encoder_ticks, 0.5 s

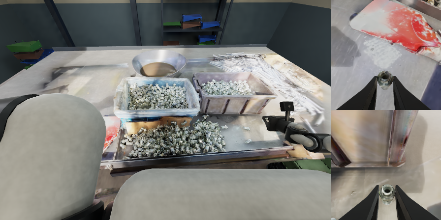R joints -38 76 -76 -82 83 -25 -2, 490 -469 65, 87 -2 -49, -2 -100 1, 21. L joints -21 86 -51 -63 58 -35 -65, 383 507 79, 44 -60 -67, -80 -60 1, 20. Torso joints 705. Base. Camera 62 58 565, 70 0 -72, 0 -100 0
1611,2917,1184,1115,2997,1758,2024,21,1804,3030,1472,1329,2708,1649,1309,20,705,0,0,2048

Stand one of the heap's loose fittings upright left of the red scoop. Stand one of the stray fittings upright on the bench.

1673,2882,1207,1165,2991,1660,2012,0,1901,2987,1492,1396,2914,1606,1335,0,705,0,0,2048
